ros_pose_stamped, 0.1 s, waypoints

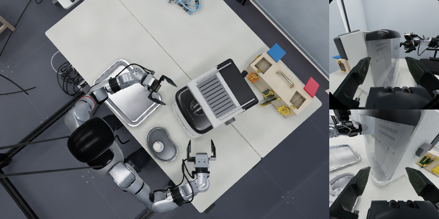R 305 -247 175, 67 71 -22, 74 -66 12, 81. L 339 -21 205, 24 -94 24, -96 -27 -9, 81. Camera 163 -183 1356, 10 11 -99, 74 -67 0
right_pose: {position: {x: 0.3049, y: -0.2474, z: 0.1746}, orientation: {x: -0.698, y: -0.353, z: -0.587, w: 0.210}}
right_gripper: {position: 0.0807}
left_pose: {position: {x: 0.3394, y: -0.0207, z: 0.2048}, orientation: {x: 0.471, y: -0.400, z: 0.643, w: 0.453}}
left_gripper: {position: 0.0808}

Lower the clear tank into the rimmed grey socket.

right_pose: {position: {x: 0.2844, y: -0.2459, z: 0.1732}, orientation: {x: -0.705, y: -0.345, z: -0.580, w: 0.216}}
right_gripper: {position: 0.0818}
left_pose: {position: {x: 0.3253, y: -0.0094, z: 0.2153}, orientation: {x: 0.459, y: -0.393, z: 0.646, w: 0.467}}
left_gripper: {position: 0.0815}
